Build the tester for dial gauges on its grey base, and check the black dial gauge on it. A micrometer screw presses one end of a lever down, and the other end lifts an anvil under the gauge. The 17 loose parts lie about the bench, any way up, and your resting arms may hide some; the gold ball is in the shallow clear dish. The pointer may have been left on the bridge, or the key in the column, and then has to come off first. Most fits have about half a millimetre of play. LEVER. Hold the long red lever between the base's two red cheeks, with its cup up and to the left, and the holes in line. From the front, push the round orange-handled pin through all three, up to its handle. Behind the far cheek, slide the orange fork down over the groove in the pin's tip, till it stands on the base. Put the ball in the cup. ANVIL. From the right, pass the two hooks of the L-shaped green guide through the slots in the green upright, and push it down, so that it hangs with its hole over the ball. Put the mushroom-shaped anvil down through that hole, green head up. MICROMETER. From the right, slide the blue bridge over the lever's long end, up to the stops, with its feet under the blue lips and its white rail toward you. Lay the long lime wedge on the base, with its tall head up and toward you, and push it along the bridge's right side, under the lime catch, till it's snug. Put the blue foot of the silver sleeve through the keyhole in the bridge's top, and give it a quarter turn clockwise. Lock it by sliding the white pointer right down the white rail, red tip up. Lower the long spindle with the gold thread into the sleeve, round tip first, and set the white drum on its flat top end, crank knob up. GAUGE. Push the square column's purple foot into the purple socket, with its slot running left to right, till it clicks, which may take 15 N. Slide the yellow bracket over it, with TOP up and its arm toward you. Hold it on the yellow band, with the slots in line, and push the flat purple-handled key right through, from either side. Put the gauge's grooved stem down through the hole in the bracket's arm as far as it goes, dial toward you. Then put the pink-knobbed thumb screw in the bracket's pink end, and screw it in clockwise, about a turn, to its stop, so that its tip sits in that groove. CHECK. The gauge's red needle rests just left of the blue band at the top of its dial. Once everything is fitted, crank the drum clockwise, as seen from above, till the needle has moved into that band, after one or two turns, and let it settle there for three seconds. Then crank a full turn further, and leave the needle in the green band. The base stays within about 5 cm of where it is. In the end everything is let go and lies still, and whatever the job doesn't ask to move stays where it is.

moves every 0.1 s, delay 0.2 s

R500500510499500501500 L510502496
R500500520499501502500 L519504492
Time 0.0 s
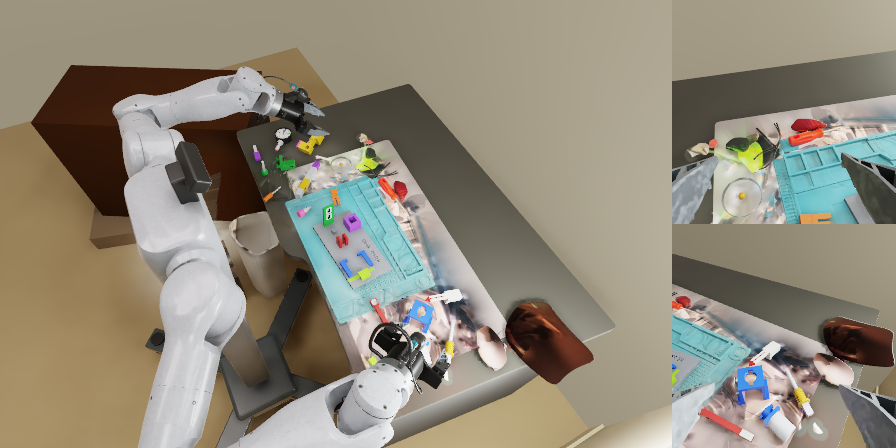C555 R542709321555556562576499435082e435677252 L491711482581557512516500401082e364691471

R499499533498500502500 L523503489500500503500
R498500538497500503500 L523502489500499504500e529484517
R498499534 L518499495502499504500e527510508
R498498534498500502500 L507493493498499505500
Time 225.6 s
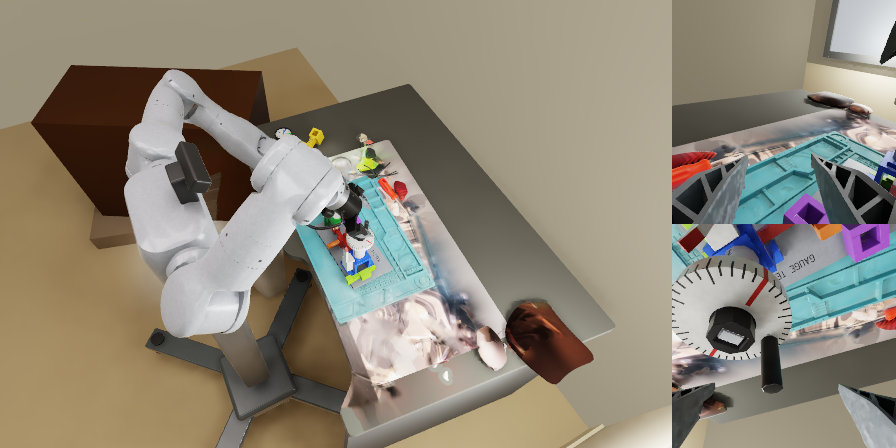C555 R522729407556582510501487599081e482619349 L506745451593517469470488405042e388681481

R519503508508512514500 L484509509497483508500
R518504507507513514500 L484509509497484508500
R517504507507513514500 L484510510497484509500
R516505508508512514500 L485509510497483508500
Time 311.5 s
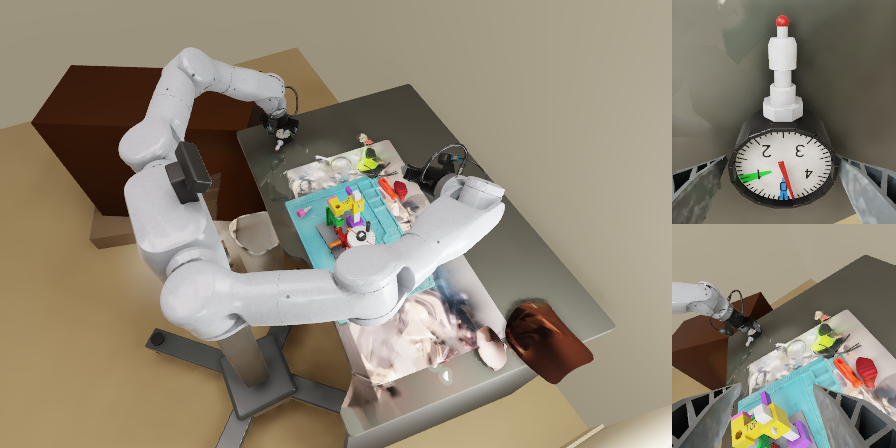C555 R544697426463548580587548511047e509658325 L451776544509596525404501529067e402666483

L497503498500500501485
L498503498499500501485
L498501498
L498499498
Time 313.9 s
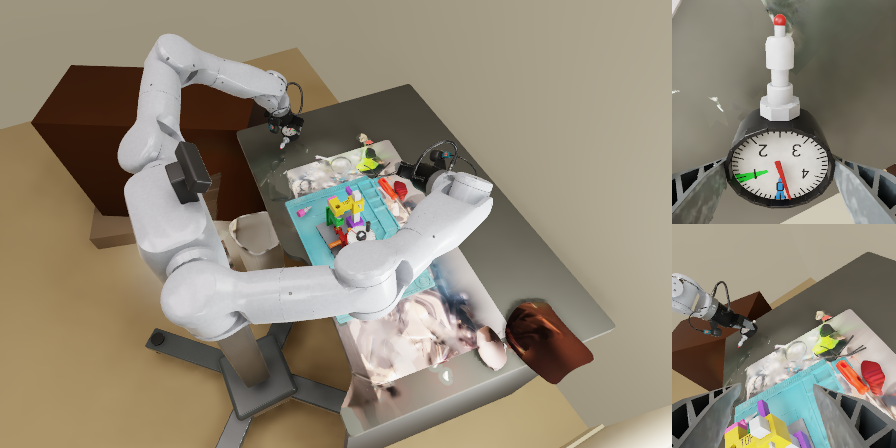C555 R540702433463548580587548511047e509660329 L460762534517593532409502541064e393656482

R496504507 L521486476506510494490
R499501502 L522485475506511494490e493493498
L521487477505509495490e497492498
L521486478506510495490
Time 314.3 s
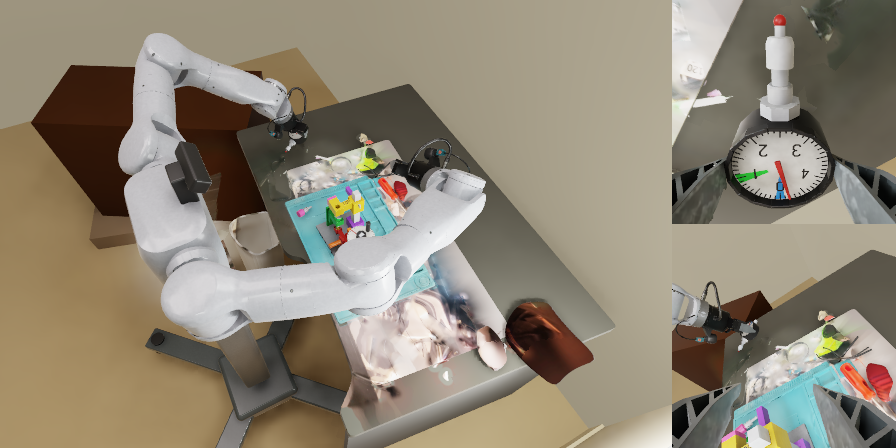C555 R538704437463548579587548511047e509661331 L468756524528588537416504554064e388656481

L523484476507511494490
L520486477506509495490
L520487476506509495490
L522486475507511495490
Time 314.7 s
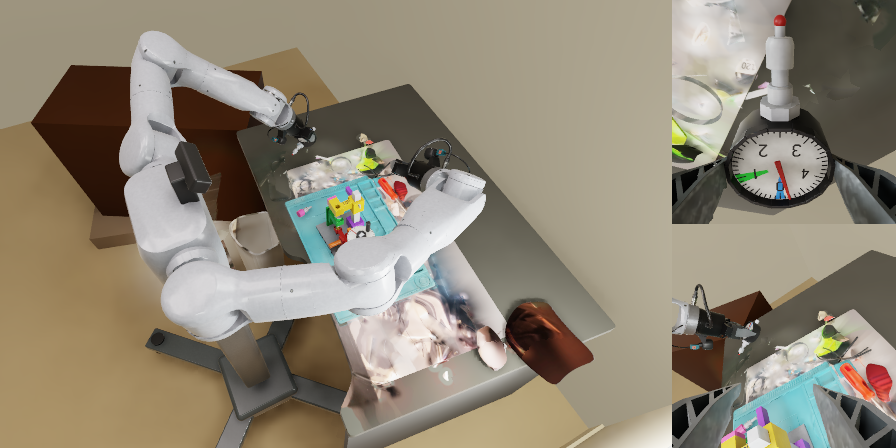C555 R538704437463548579587548511047e509661331 L476751515540582540425505566064e386654481

L520487477506510496490e507491499
L520486477506510496490e509490499
L523485475507511495490
L521487476506510495490
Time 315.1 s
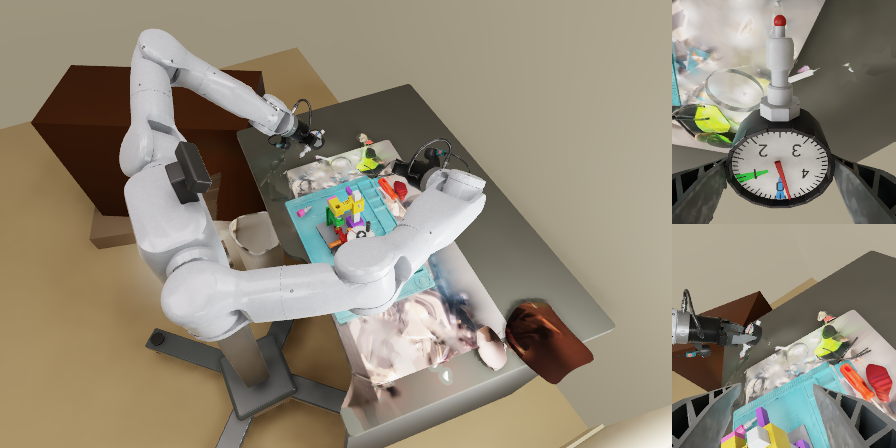C555 R538704437463548579587548511047e509661331 L484745506551576541435503576064e387652481

L520487476506510495490
L520489474507511496490
L518491475506510496490
L519491475506510496490
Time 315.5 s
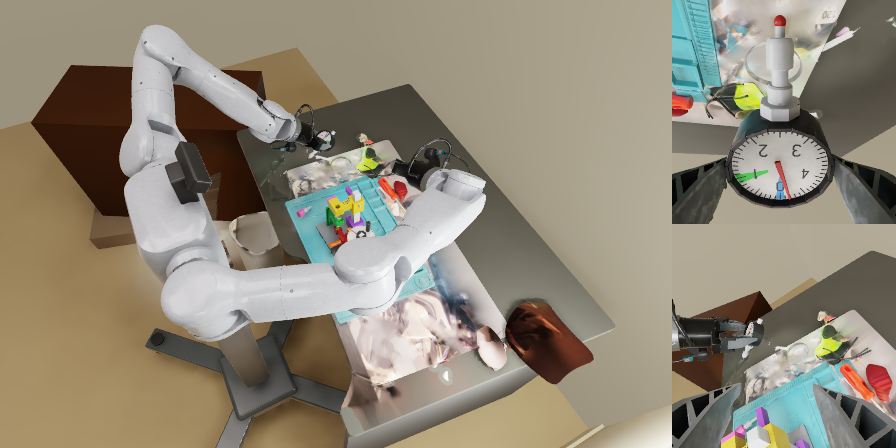C555 R538704437463548579587548511047e509661331 L492739498563567540446500584064e390650480

L520490474507511496490
L519491475506510497490
L518491475506510497490
L520489473507511495490
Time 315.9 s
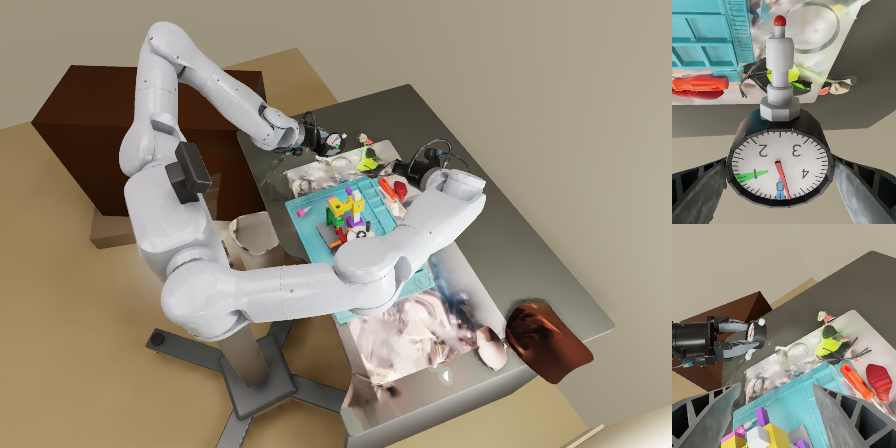C555 R538704437463548579587548511047e509661331 L501733488573558537459494591064e395647480

L518491475506510496490
L518492475506510497490e521491495
L520490473507511496490e524490494
L518492475506510496490
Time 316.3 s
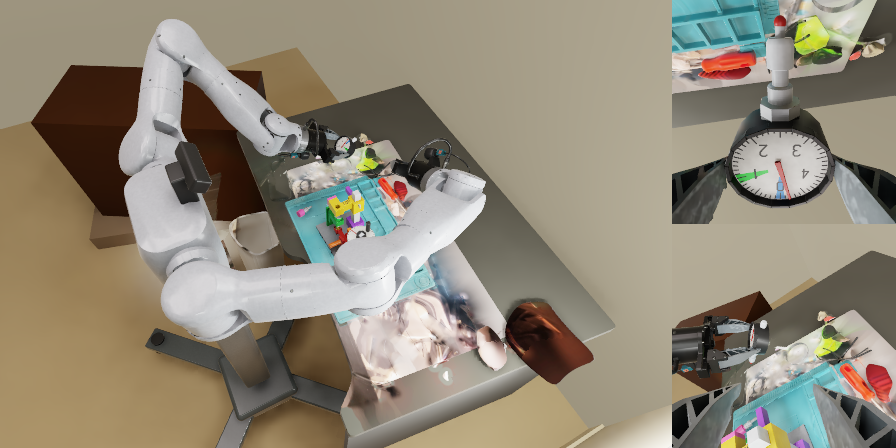C555 R538704437463548579587548511047e509661331 L508728479581550531471488595064e401645479

L518492475506510496490
L520490473507511496490
L518491476506510497490
L519491476506509496490
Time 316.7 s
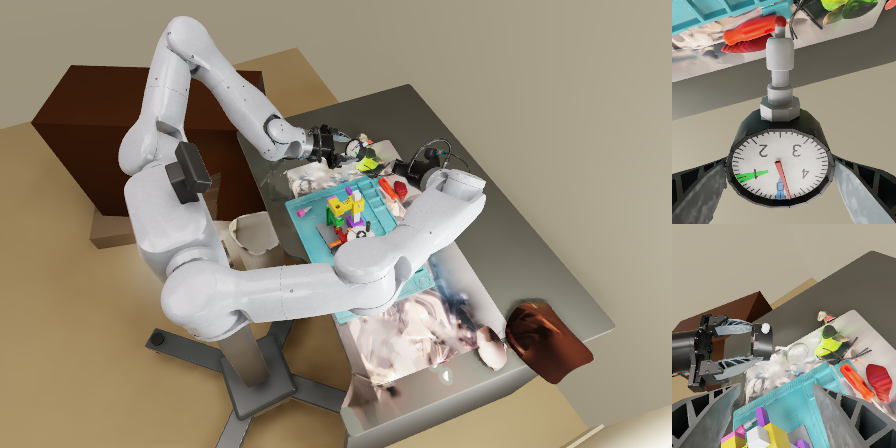C555 R538704437463548579587548511047e509661331 L516722469588541523484480597064e408642477

L521489474507510495490
L519491475506510496490
L517492478506509497490
L517492478505509497490
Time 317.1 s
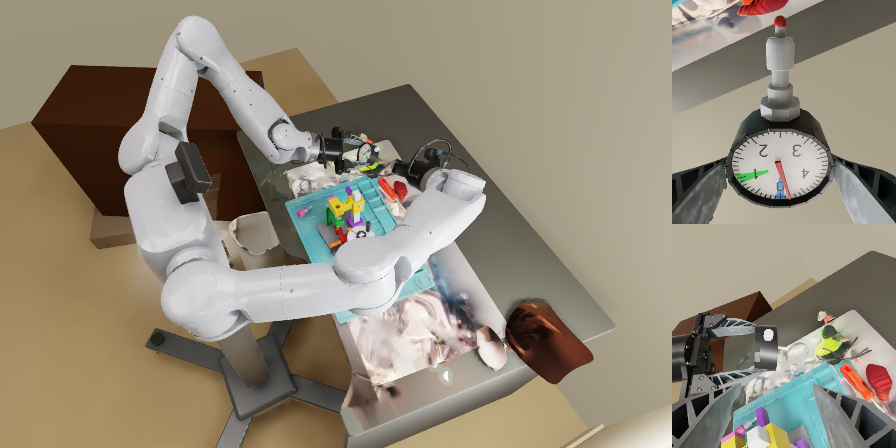C555 R538704437463548579587548511047e509661331 L524717459593533514495472596064e415640474

L516493479504508497490
L513495484504506497490
L507499490502504499490
L506500492501502500490
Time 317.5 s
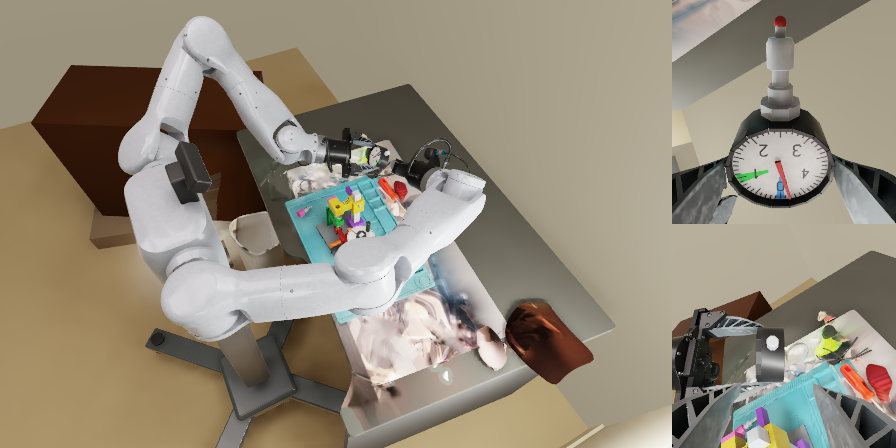C555 R538704437463548579587548511047e509661331 L530712451596527506504465593064e420639472

L506499491501502500490
L507499491
L505501493500501500490
L504501494
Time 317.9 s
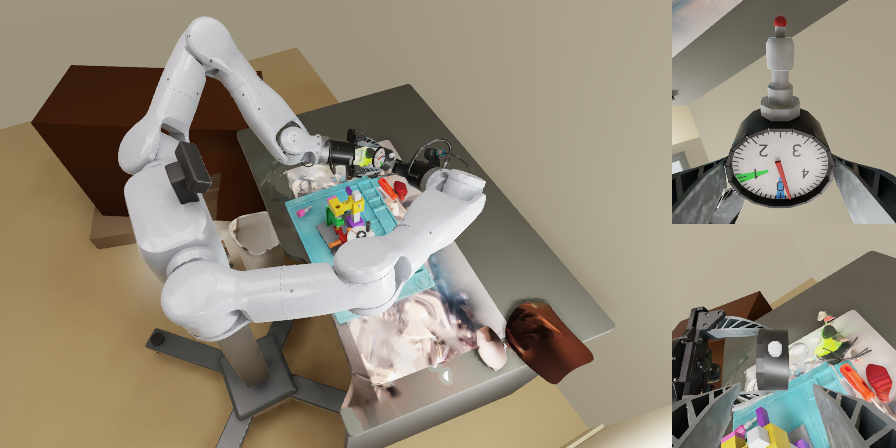C555 R538704437463548579587548511047e509661331 L532710448597526503507462592064e422638471

L503501494500501500490
L504501495
L504501495501501500490e507498495
L504501495e507497495
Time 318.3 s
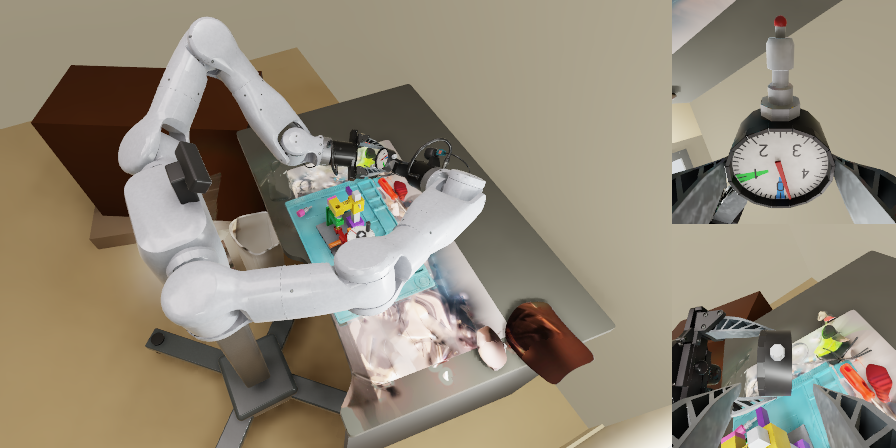C555 R538704437463548579587548511047e509661331 L534709446597525502508462592064e423638470

L502502496
hold
hold
hold
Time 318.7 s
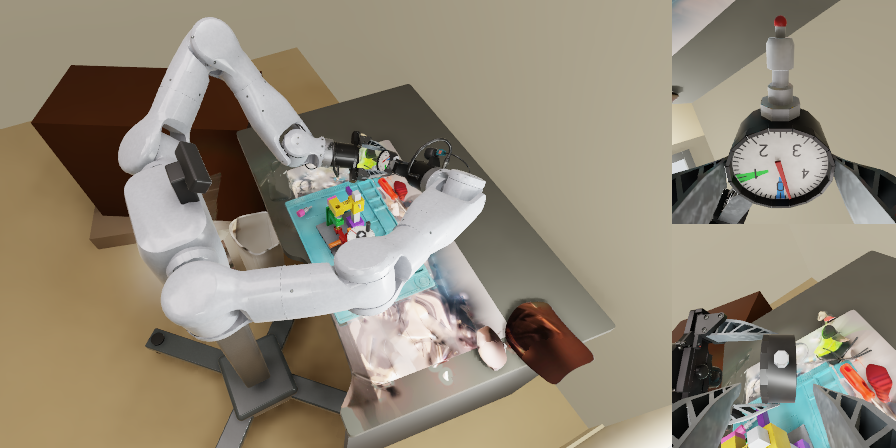C555 R538704437463548579587548511047e509662331 L535710445597525502508461592064e425637469

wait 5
R497504507
R494507513500499499500
R493507511
R495506510
R496506509
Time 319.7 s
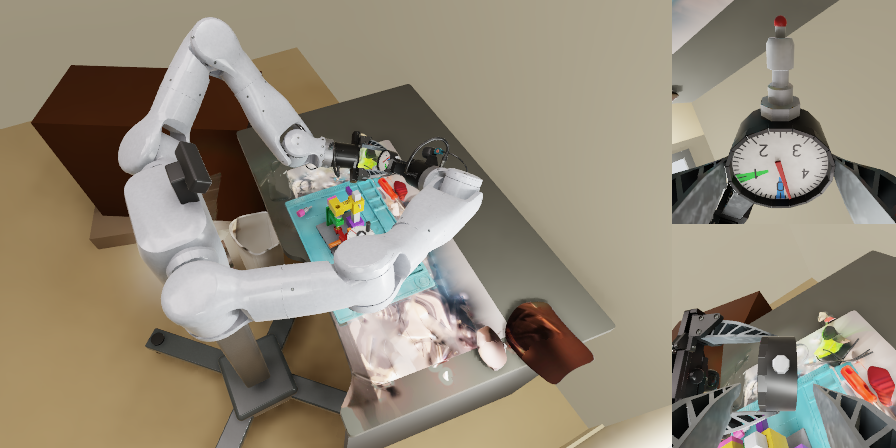C555 R537706440463548579587547512047e508662333 L535710445597525502508461592064e425637469

R495505509
R496504507
R497503506
R498503505
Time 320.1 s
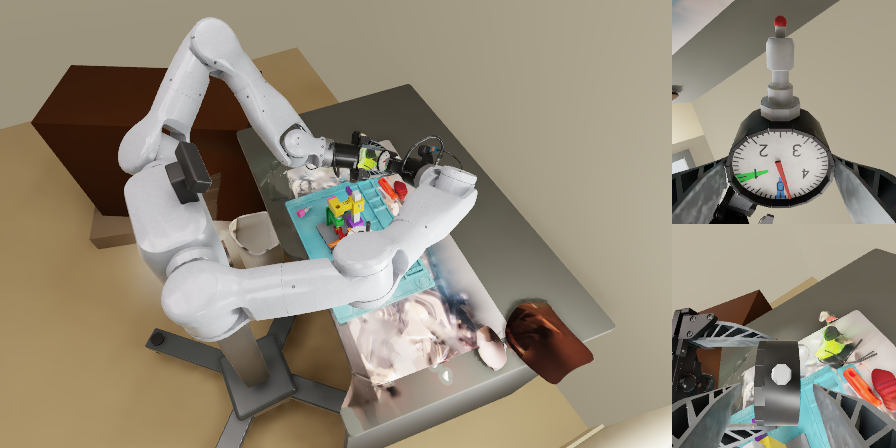C555 R536708443463548579587547512047e508663335 L535710445597525502508461592064e425637469

R498502505
R498502505
R497503505
R498502503
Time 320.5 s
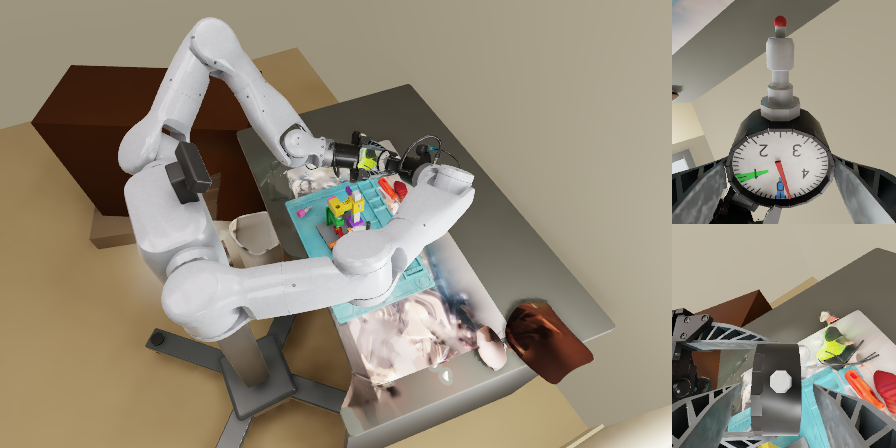C555 R535709445463548579587547512047e508664337 L535710445597525502508461592064e425637469

R499501502500500500465
R500500501500500500465
R499500501500500500478
R500500501500500500485
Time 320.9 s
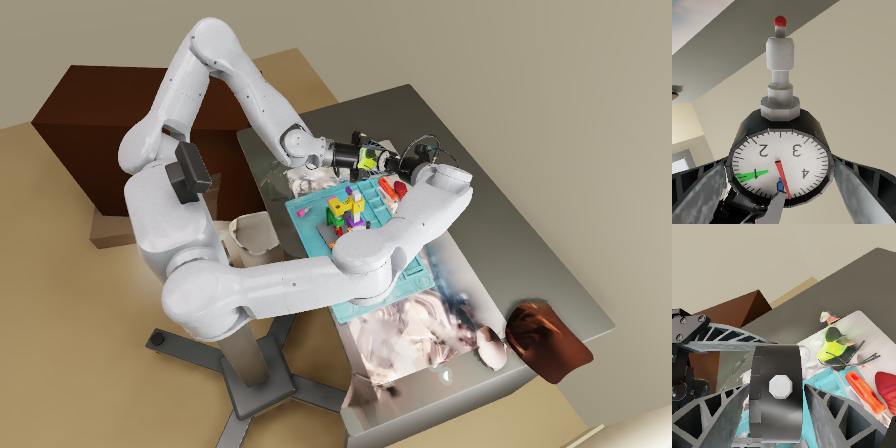C555 R534709446463549579587547512032e508665337 L535710445597525502508461592064e425637469

R499500500500500500485
R499500500500500500485
hold
hold
hold
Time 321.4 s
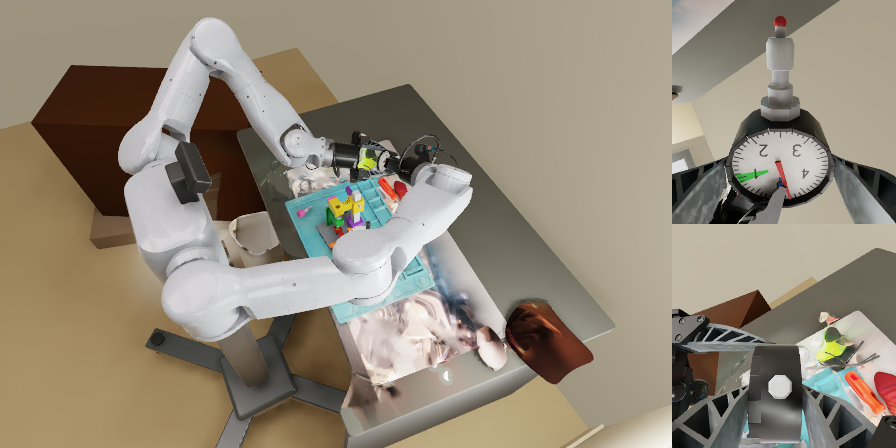C555 R535710446463549579587547512029e508665337 L535710445597525502508461592064e425637469

hold
L500500500500501500515
L500500500500501500515
L500500501500500500512
hold
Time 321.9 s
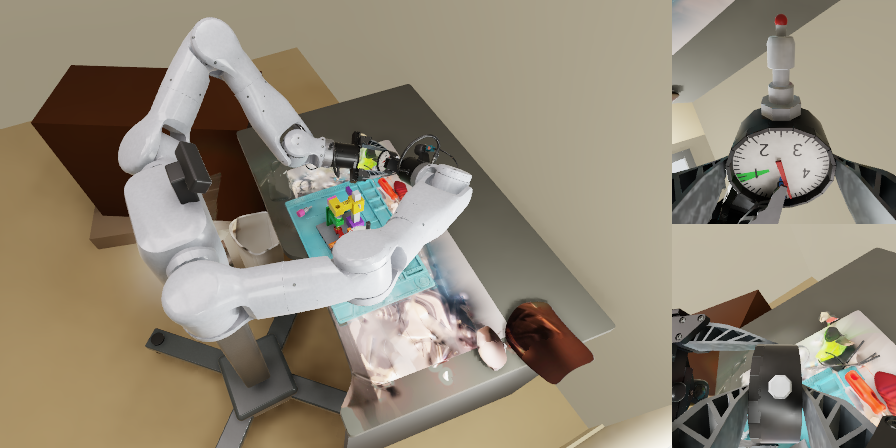C555 R534710446463549579587547512029e508665337 L535710444597525501509461592070e425637469

hold
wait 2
L489497501
L478495500
L470497500495498503500
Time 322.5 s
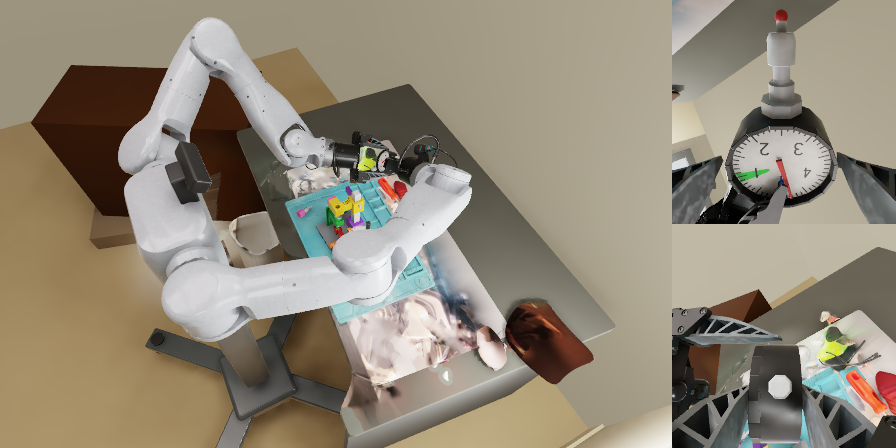C555 R534710446463549579587547512029e508665337 L535710444597525501509461592077e424637469

L468500501491496506500
L475503502488494508506
L483504502486493509506
L488504501486493509500
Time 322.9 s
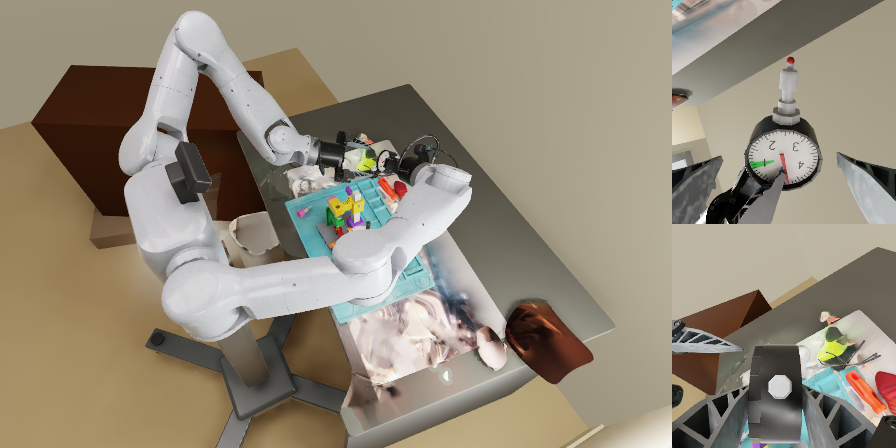C555 R534710446463549579587547512029e508665337 L523711446595532503507470595078e416635472

L489503500486493508500
L489504500486493508500
L489504500486493509500
L489504501486494509500
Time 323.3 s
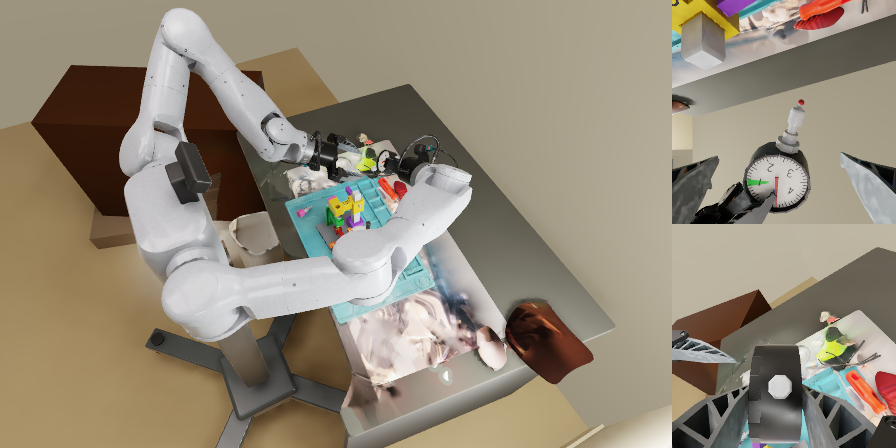C555 R534710446463549579587547512029e508665337 L517715447588547506499490600082e408636474

L489503501486494509500
L489504502486493509500
L490503502486493508500
L490504502486492508500
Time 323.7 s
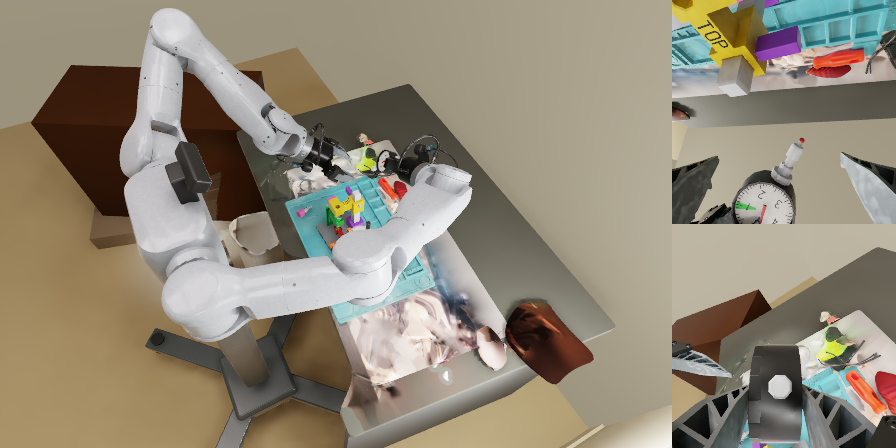C555 R534710446463549579587547512029e508665337 L511719447579561503489510599082e402637475

L490504503486492509500e492499500
L490504503486493509500e493499500
L490505504487493509500
L489506503486493509500
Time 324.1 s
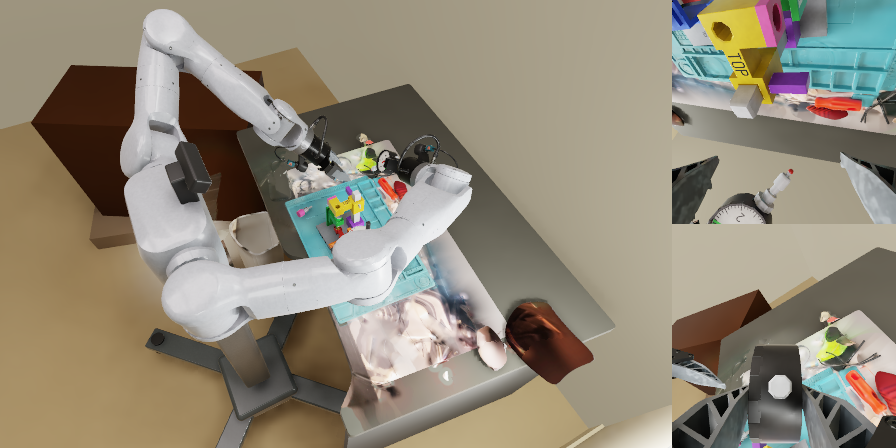C555 R534710446463549579587547512029e508665337 L506723448569572497475528593082e399638476

L489505503486493509500
R492494497499497497490 L490505503486492509500
R484488493497495494490 L490506503486492509500
R477485490495493490490 L489507503487492509500
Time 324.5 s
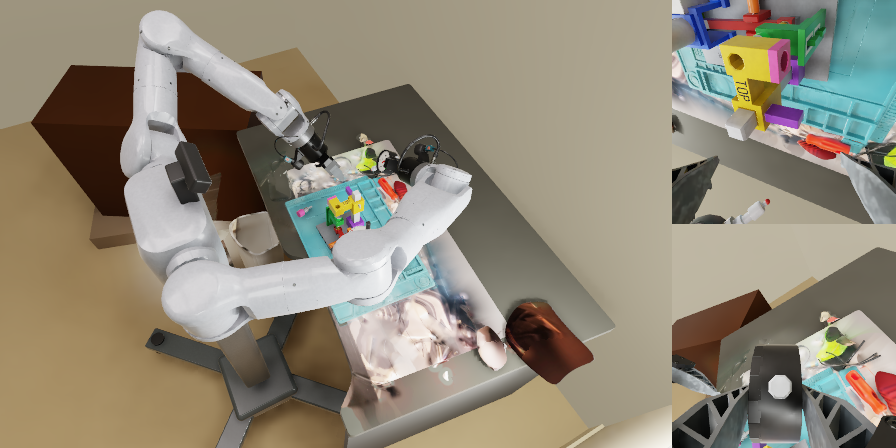C555 R534710446463549579588547512029e508664337 L501726448558580488461541582082e396639477

R474487487494491486490 L488508504486492510500
R472490486494489485490 L486510503486493510500
R472492486494489486490 L486511504486493510500
R472496487493490486490 L486512502486492511500
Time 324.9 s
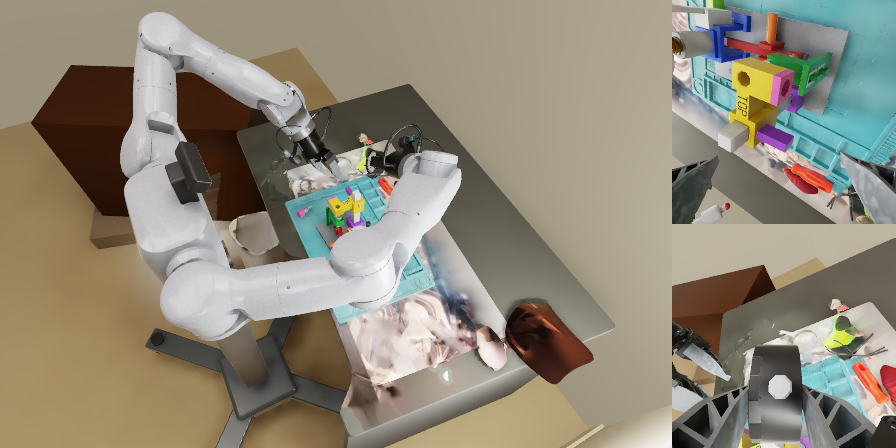C555 R524705442463560571592534519029e508655332 L496729449549584477446550568082e395641477

R472499487493490485490 L486512503486492511500e505500500
R471501486493490485490 L486511502486493511500
R472503486493490485490 L486511503486493511500
R474506488494490487490 L486512503488493509500
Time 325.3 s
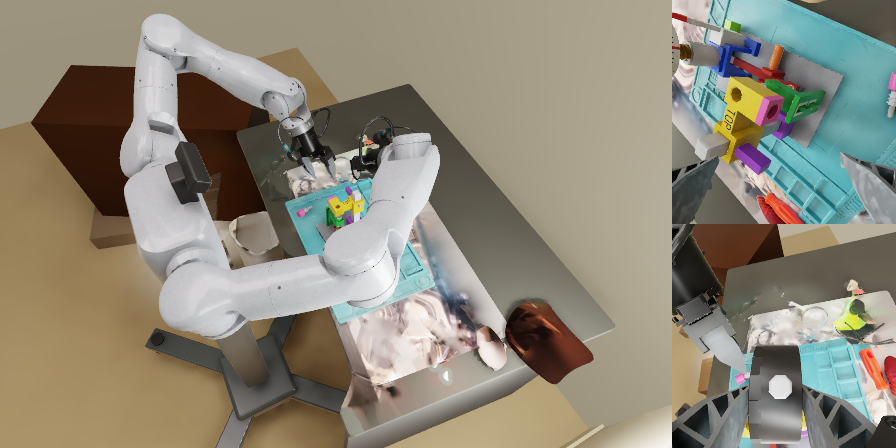C555 R513705437467574559594518530029e505646328 L491732449539585463432553550082e396642478

R478507490495492489490 L486512503491495508500
R482508491496494491490 L488510501492496506500
R488505494497496494490 L493507501495497504500
R492507496498497497490 L495504500498499502500
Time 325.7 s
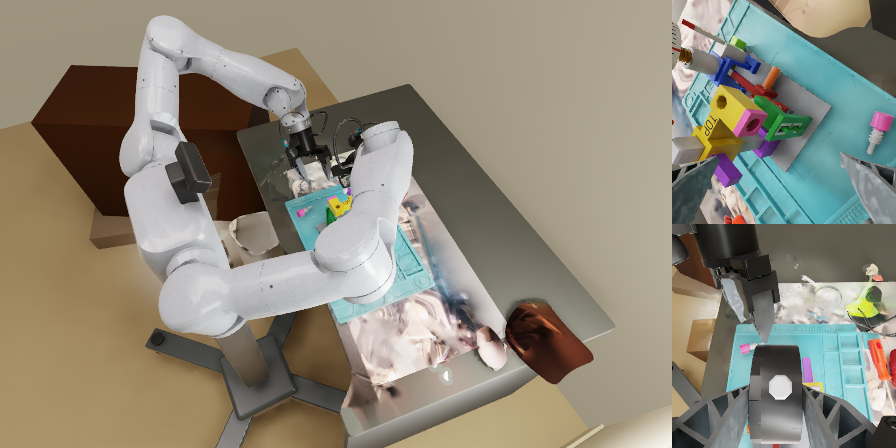C555 R503707433474583549591505540029e503639327 L486736450532582453422551536082e397643478

R495509498499498498490 L498502500
R495509498499499498490
R495508498
R496507497499499499490
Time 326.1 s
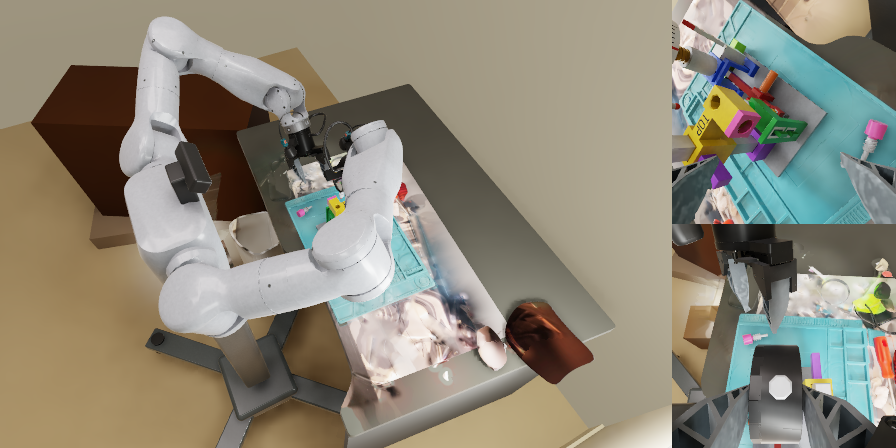C555 R501710431476586546590502543029e502638327 L484737451531581451420551533082e397644479

R497507497
R497507498499499499490
R497507498
R497506498499499499490
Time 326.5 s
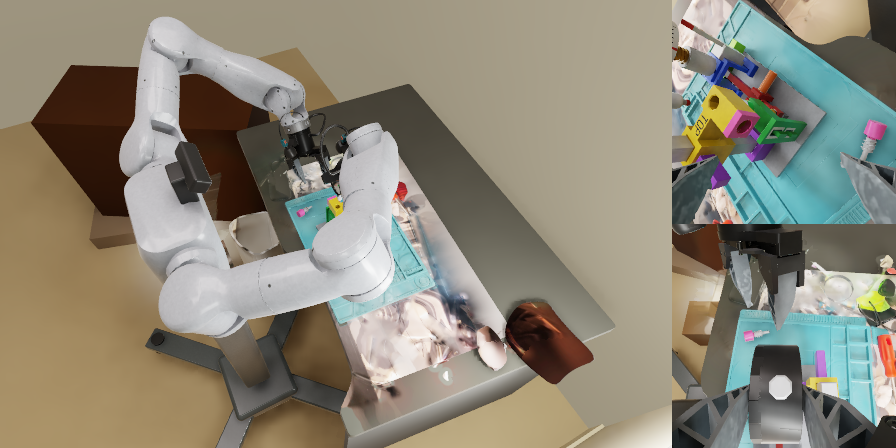C555 R499712431477586545590501544029e503638327 L484737450531581451420550533082e397644479

R498504499
R499502500
Re502504498
Re502505498
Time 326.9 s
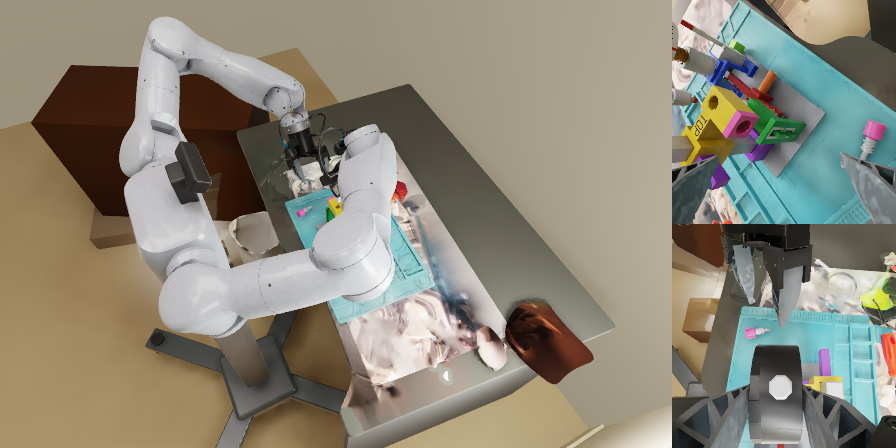C555 R498713430477587544589500545029e503639327 L484737450531581451420550533082e397644479

hold
hold
hold
R499502499501500499490
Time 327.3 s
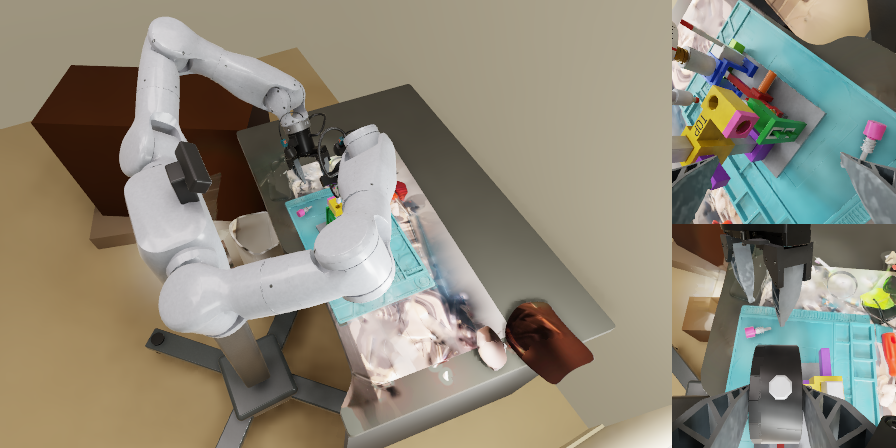C555 R498714430478587544589500545028e503639327 L484737450531581451420550533082e397644479

R498504499501500498490
R497504499
R497503500501499499490
R497504500502500499490
R498503500
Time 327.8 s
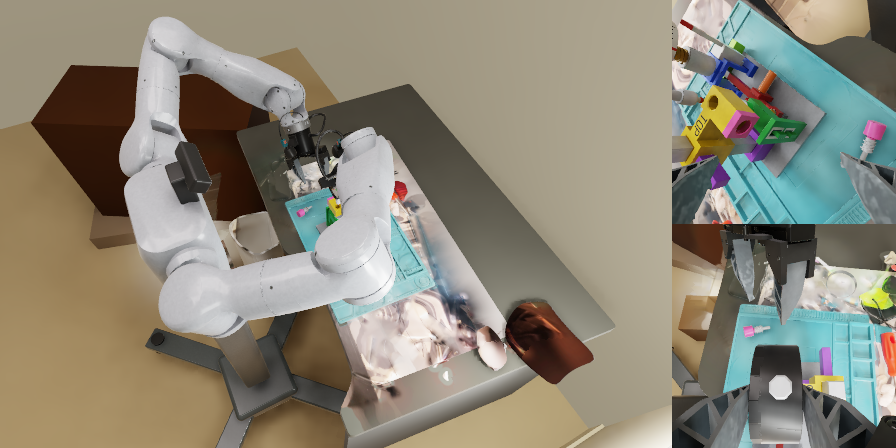C555 R498715430479587545589498545028e503640326 L484737450531581451420550533082e397644479

R498503500
R499504501
R499505500
R499506500
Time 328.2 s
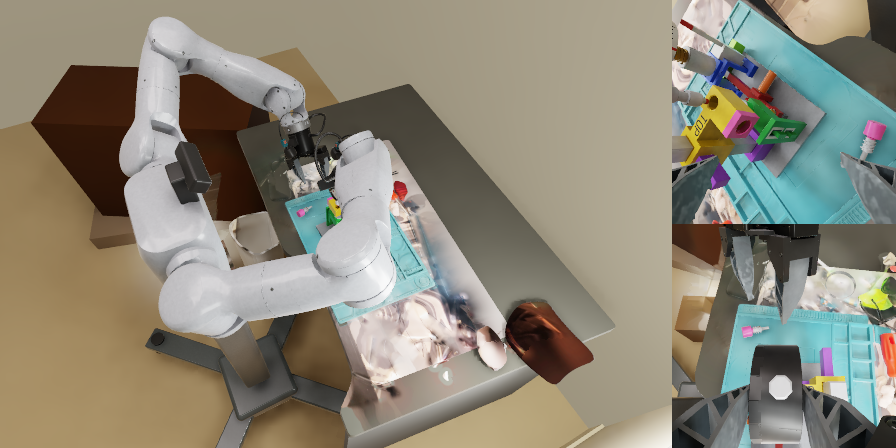C555 R497716430480587546589497545028e504641325 L484737450531581451420550533082e397644479

R500506500
R500506500
R500506500
R500506500
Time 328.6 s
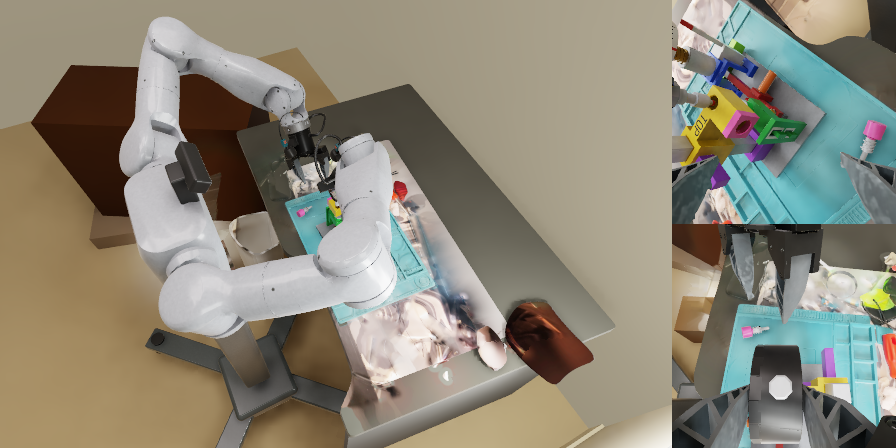C555 R497718430480586546589497545028e504642326 L484737450531581451420550533082e397644479

R500507500
R500506500
R500506499
R500506500
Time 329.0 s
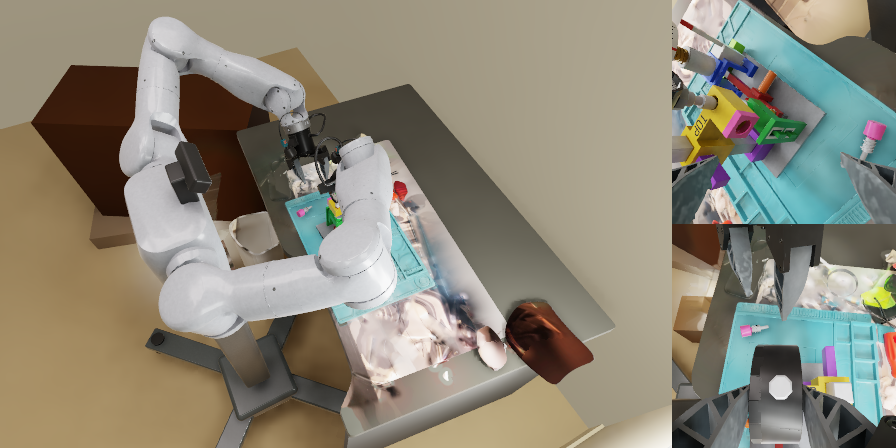C555 R497720430480586546589497545028e504643326 L484737450531581451420550533082e397644479

R500507500
R499506500
R499506500
R500506500
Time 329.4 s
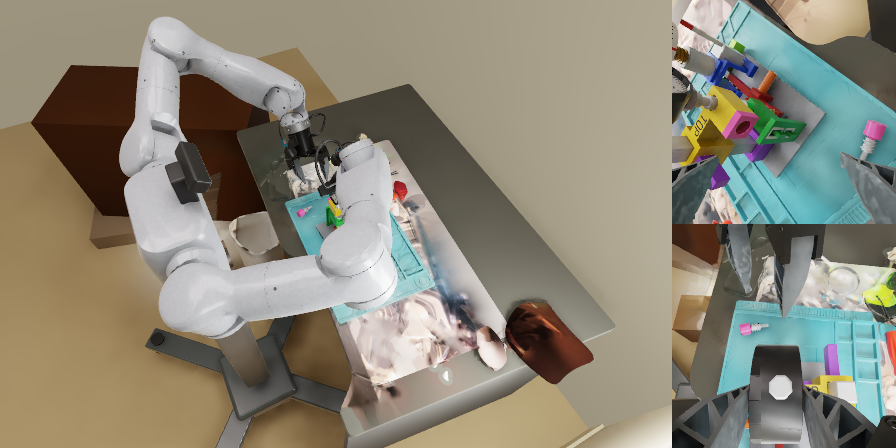C555 R497722430480586546589497545028e505643326 L484737450531581451420550533082e397644479

R500507500
R500506500
R500506500
R500506500
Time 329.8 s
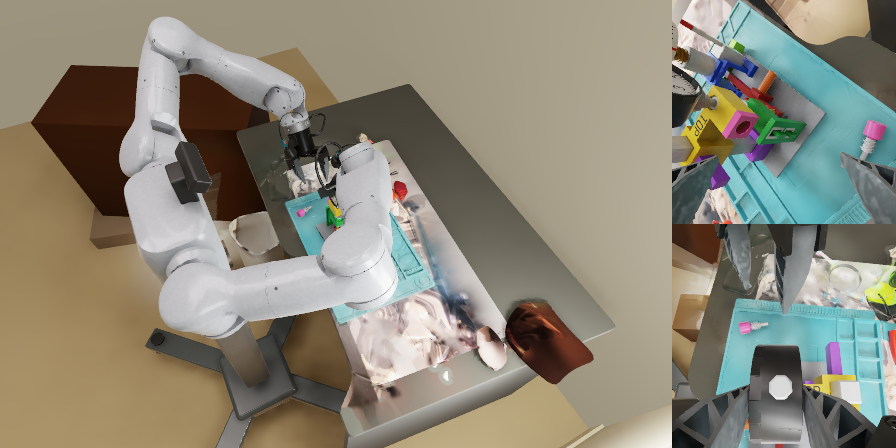C555 R497724430480586546589497545028e505644326 L484737450531581451420550533082e397644479

R500507500
R500506500
R500506500
R500506500
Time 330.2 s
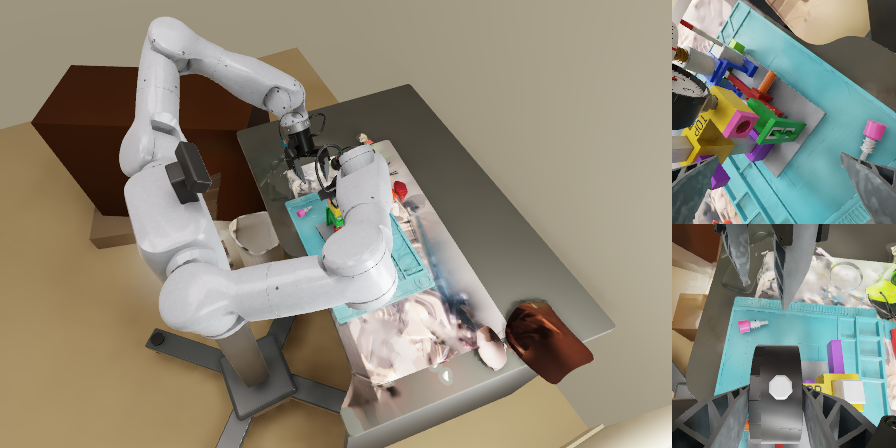C555 R497726430480586546589497545028e505645327 L484737450531581451420550533082e397644479

R500507500
R500506500
R500503500
R500502500
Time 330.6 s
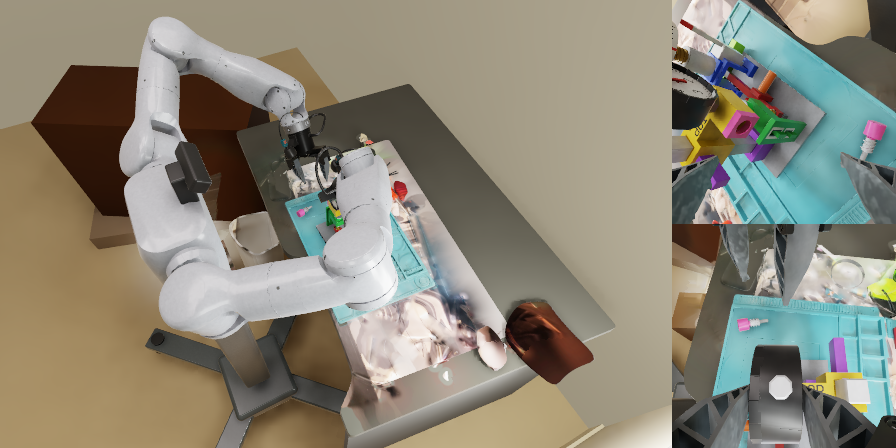C555 R497728430480586546589497545028e506646327 L484737450531581451420550533082e397644479

R500502500
R500502500
R500502500
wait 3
R500502500500499499514 L497504499498492501486
R500502500500499499513 L494508498496484502486
R502492494499500500510 L493508497495482502483
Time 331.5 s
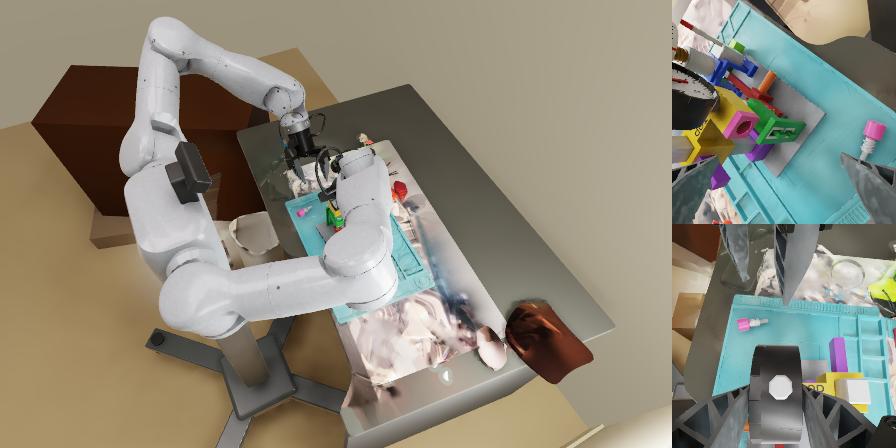C555 R497728430480586546589497545029e506646327 L484738451532582452419550531080e396644479

R504481490 L495504497495482501490
R500472485506501498533 L496503497494481501485
R494470481511501497533 L496503497494481501489
R486483480515501496530 L497503498495481501486
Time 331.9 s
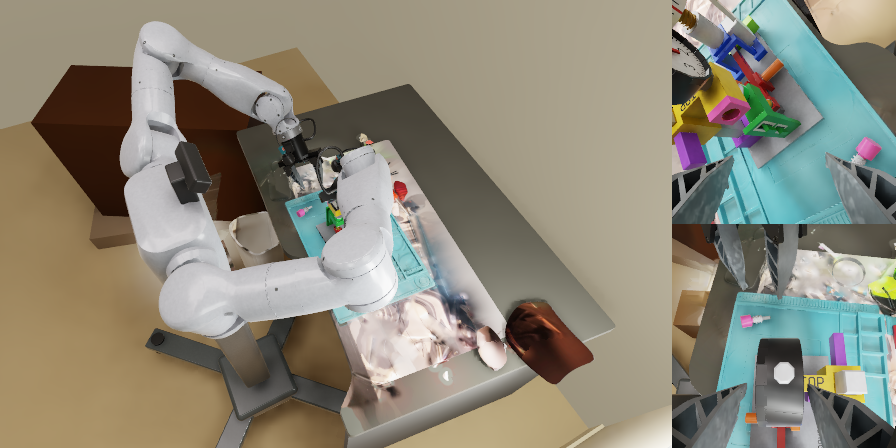C555 R497725428480586546589496545046e505645323 L481742450541580456412548506059e389648480

R483497483518502495513 L497503497494481500491
R478511481518501497506 L497503496494481500495
R478519480518501498500 L497503496494481501500e480515498
R479525480517502498500 L498501496495482501500e482514497
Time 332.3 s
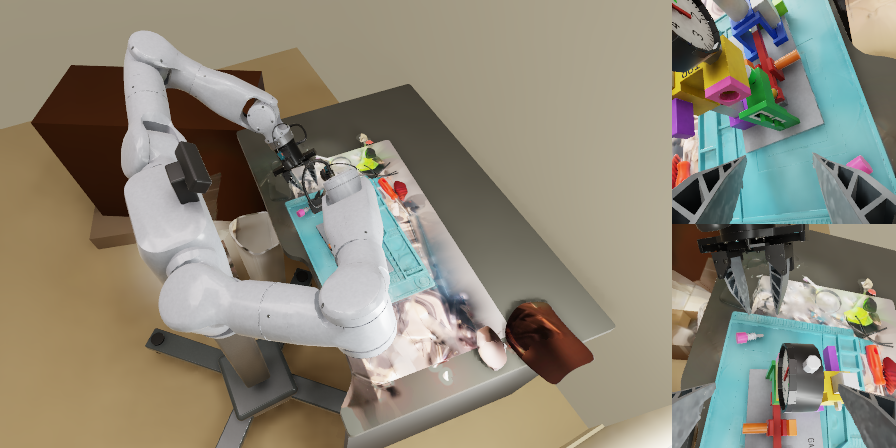C555 R492719422487575565589480541081e504647306 L479745450550579463413545478044e380654480

R478529481516502498500 L498502497495483501500
R484521486510501500500 L500500496496489499500
R485523487509501500500 L500500497497490499500
R487525489513502497500 L499500499497487500500
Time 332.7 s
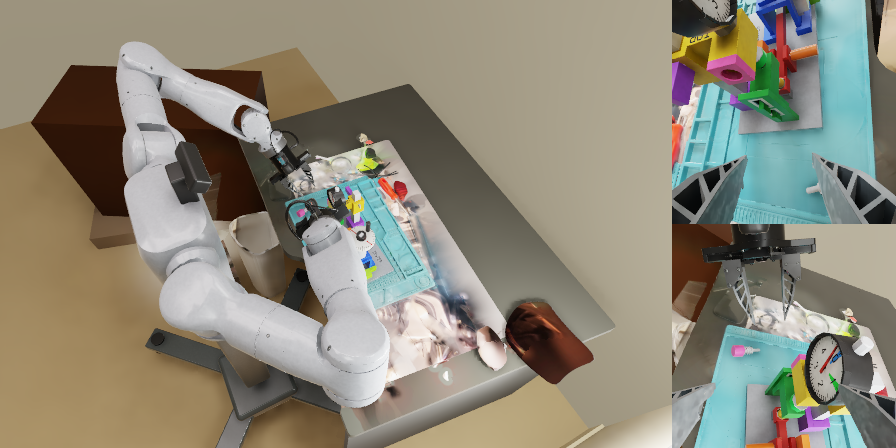C555 R485728416492558581588466533081e502659293 L477747450556578471421540454043e373660479

R483531486510501500500 L499500498497488501500
R484532487508501500500 L498501498497489501500
R487533489509501499500 L499501498497488500500
R485537487509501500500 L497503498497488501500
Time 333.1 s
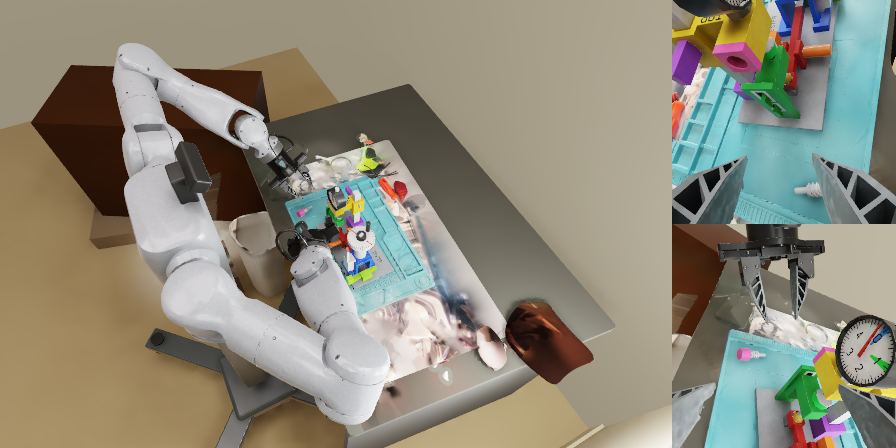C555 R480737412496544590587457525081e501668290 L477749449559577478429537439043e372660478

R487538489507501500500e499532505 L497503498496486501500
R488538491504500500500 L497503498495483501500
R493523495 L496504496495482501500
R496509498 L497504495495482501500
